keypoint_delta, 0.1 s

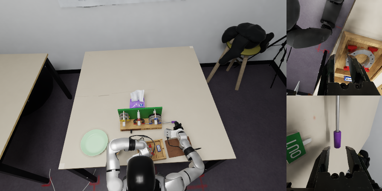R 221 1090 503, -5 57 82, -3 -82 57, 29. L -6 1084 255, 0 100 0, -42 0 91, 23. Camera 1150, -1 82 57, 100 1 0

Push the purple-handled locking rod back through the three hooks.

R502514521497505497495498502 L500500500498500504501500495
